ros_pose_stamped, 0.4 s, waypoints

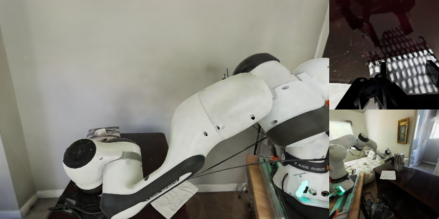R 676 287 36, 30 -47 -83, 95 24 21, 62. Camera 294 672 513, 34 -90 -27, -93 -36 4
pose: {position: {x: 0.6764, y: 0.2870, z: 0.0361}, orientation: {x: 0.609, y: 0.737, z: -0.089, w: 0.280}}
gripper: {position: 0.0616}

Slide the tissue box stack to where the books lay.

pose: {position: {x: 0.7110, y: 0.2286, z: 0.0266}, orientation: {x: 0.709, y: 0.636, z: -0.125, w: 0.279}}
gripper: {position: 0.0624}
